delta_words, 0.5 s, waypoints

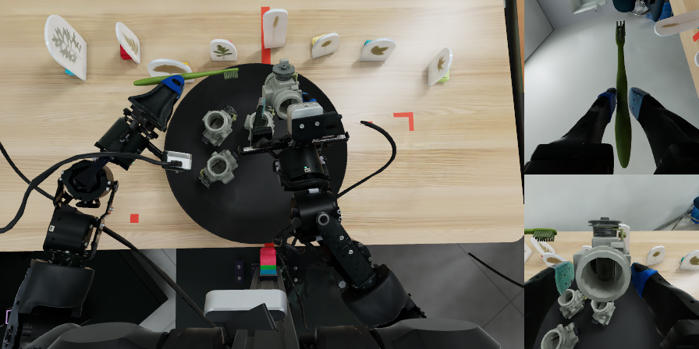R 28 607 191, -20 32 93, 98 14 16, 59. L -133 580 211, 63 4 77, -21 97 11, 14. Camera 850, -1 99 12, 100 1 0

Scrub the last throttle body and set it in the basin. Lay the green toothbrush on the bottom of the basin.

R left 9 up 3 near 21 tipaway 27 ccw 5 tipright 15 close 41 L right 34 down 11 away 9 tipnear 10 ccw 7 tipright 3 close 14
